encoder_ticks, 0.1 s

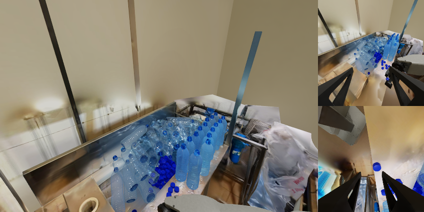R joints -51 -30 86 103 33 -35 81, 417 24 74, 0 0 -100, 78 63 0, 52. L joints -44 8 12 -163 14 40 6, 321 218 417, 96 -17 -20, -18 -98 -1, 89. Torso joints -81. Base. Head 0 24. Camera 146 61 797, 92 -1 -40, -1 -100 -1
1472,1706,3025,3223,2422,1648,2974,52,1549,2144,2181,198,2209,2508,2116,89,-81,0,0,2048,2048,2327

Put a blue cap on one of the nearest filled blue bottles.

1472,1706,3025,3223,2422,1648,2974,52,1549,2144,2181,198,2209,2507,2116,89,-81,10,0,2048,2048,2327
